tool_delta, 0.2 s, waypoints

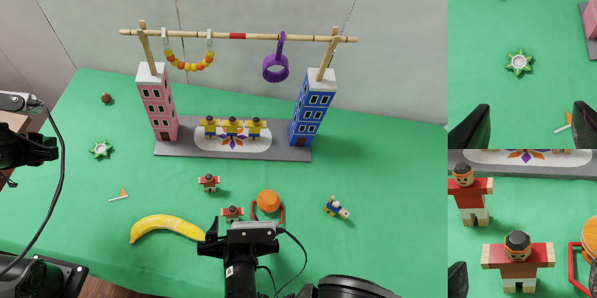R 27 651 193, -1 50 87, 100 -2 3, 78. L -341 454 282, 7 77 64, 99 1 -11, 51. Camera 724, 0 86 51, 100 0 0

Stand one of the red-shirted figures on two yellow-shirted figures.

R502494515503500501501 L500500500500500500501
